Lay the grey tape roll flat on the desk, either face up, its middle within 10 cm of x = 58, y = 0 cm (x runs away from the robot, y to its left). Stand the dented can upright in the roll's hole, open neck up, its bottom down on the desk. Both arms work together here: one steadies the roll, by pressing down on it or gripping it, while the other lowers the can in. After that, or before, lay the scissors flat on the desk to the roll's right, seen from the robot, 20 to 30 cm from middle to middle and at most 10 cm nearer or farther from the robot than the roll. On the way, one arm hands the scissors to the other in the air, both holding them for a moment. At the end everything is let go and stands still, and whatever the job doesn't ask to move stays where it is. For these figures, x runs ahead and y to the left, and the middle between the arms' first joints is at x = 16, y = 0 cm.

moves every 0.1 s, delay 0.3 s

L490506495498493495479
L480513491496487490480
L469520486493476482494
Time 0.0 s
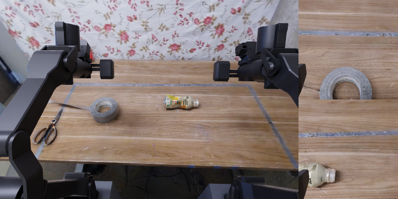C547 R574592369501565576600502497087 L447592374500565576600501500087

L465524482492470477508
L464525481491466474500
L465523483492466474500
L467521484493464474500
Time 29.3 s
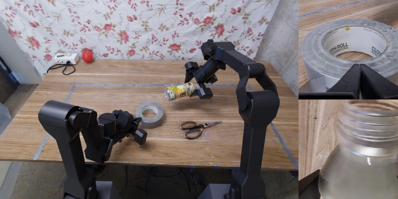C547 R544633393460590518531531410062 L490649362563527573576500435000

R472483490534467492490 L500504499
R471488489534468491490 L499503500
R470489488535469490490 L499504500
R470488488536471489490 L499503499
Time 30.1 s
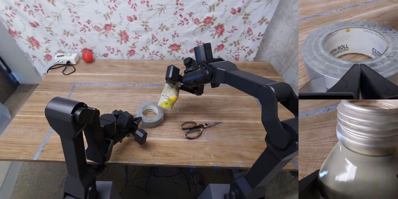C547 R522619385443565551581556519062 L490649363563525574576501435000

R461496484537476490490 L500503499
R467506487528483494490 L499503499
R474514489518489497490 L500503499
R485514494507495499490 L499503499
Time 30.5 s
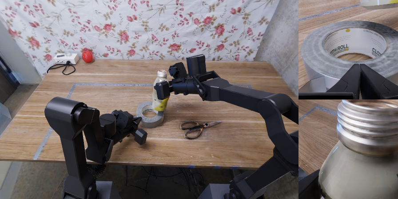C547 R508616380431546556570521569062 L490649363563525574576501435000

R492509497 L500503499
R497503499 L499503499
L500503499
L499503499
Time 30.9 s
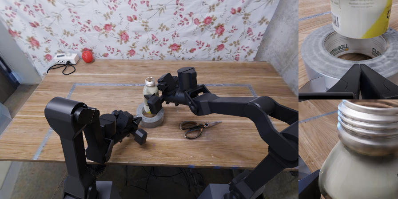C547 R499620376424536554559502581062 L490649363563525574576501435000

L500504499
L499503499
L500503499
L499503499
L500504499
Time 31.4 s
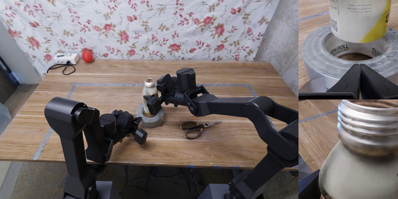C547 R498621375424536554559502581062 L490649363563525574576501435000

L499503499
L500503499
L499504499
L500503499
L499503499
R499502500500500502490 L500504499
R498503500500500504490 L499504499
R499508500500500503490 L500503499
R500512500 L499503499
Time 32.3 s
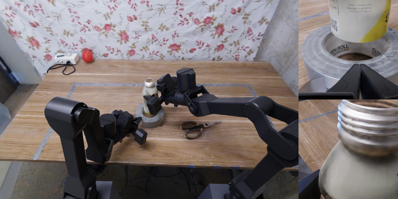C547 R498621375424536554559502581062 L490649363563525574576501435000

R500514500 L500503499
R500514500 L499503499
R500518500 L500503499
R500522500 L499503499
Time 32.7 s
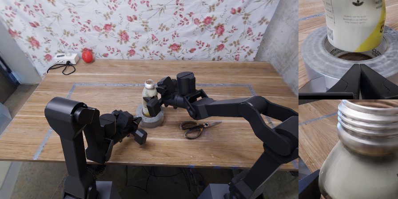C547 R498625375423533555559504581062 L490649363563525574576501435000

R500520499 L499503499
R500517499 L499503499
R501511500 L500503499
R501508500 L499504499
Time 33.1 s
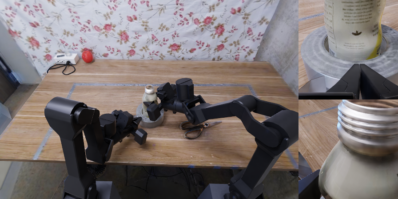C547 R498631375423533555559504581062 L490649363563525573576501435000

R500504499 L499503499
L500503499
L500503499
L499503499
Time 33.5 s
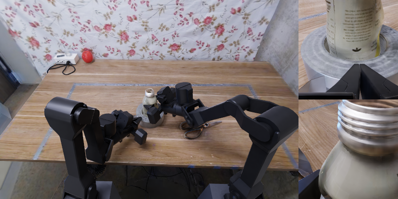C547 R498635375423533555559504581062 L490649363563525573576501435000

L499503499
L500503499
L499504499
L499504499
L499503499
L499504499
L499504499
L500503499
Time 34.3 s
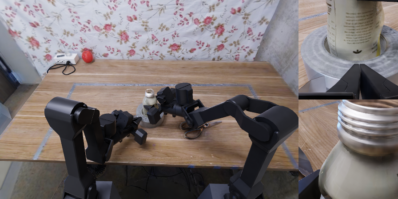C547 R498635375423533555559504581062 L490649363563525573576501435000

L499503499
R500501500500500501525 L499503499
R500500500499500501525 L499503499
R501499501500500500524 L499503499
L500504499
L499504499
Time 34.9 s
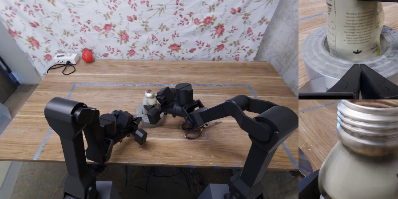C547 R498635375423533555559504581073 L490649363563525573576501435000

L499503499
L499503499
L499503499
L499504499
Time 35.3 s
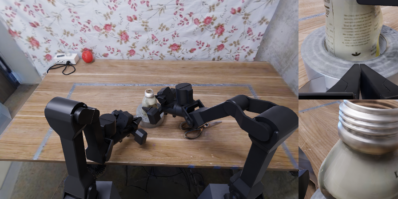C547 R498636375423533554559504581086 L490649363563525573576501435000

L499503499
L499503499
L500504499
R504500496 L500503499
R509499494500501500500 L499503499
R517497488500502499500 L496494497499499501500
R522495483501503498500 L493485494499498502500
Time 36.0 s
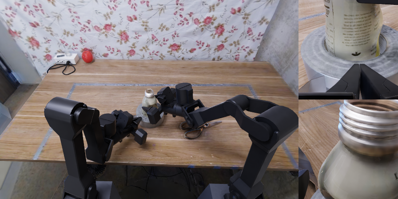C547 R498635375423533555559504581086 L490649363563525573576501435000

R531484478499503493500 L482477490500495503500
R536474474497502489500 L474473485501494504500
R530474478497502489500 L475480486500495504500
R520478485498502492500 L482486490500497502500
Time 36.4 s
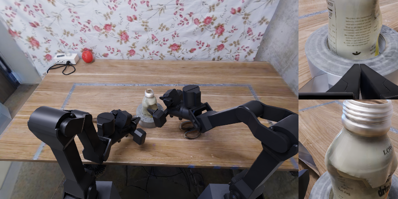C547 R507631369426535557562501579086 L487644360560528575578501437000

R509487493499501496500 L492492495
R504496498 L497497498
hold
hold
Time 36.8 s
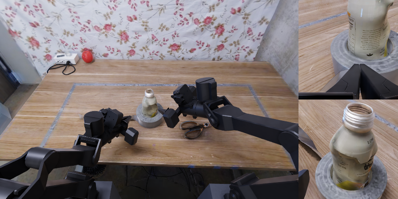C547 R516623362432546557563497577086 L479638356555530578581504442000

hold
hold
hold
hold
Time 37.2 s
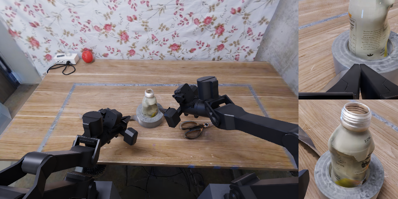C547 R516623362432546557563497578086 L479638356555530578581504442000

hold
hold
hold
hold
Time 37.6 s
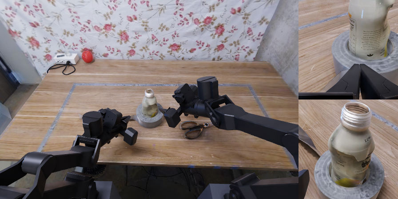C547 R517623362432546557563497578086 L479638356555530578581504442000

hold
hold
hold
hold
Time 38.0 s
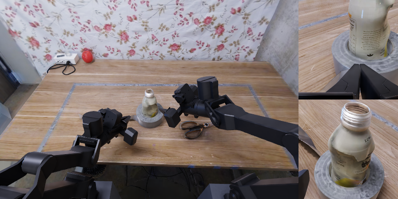C547 R517623362432546557563497578086 L479638356555530578581504442000

done
